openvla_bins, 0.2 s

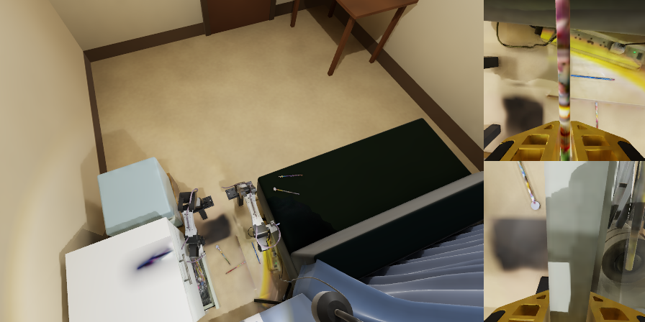R -290 565 1658, 2 45 89, -93 34 -15, 20. L 127 453 1544, 17 26 95, 44 84 -31, 5. Camera 1914, 0 -46 -89

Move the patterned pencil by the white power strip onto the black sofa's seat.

128 128 128 128 128 128 0 146 116 126 124 120 113 0
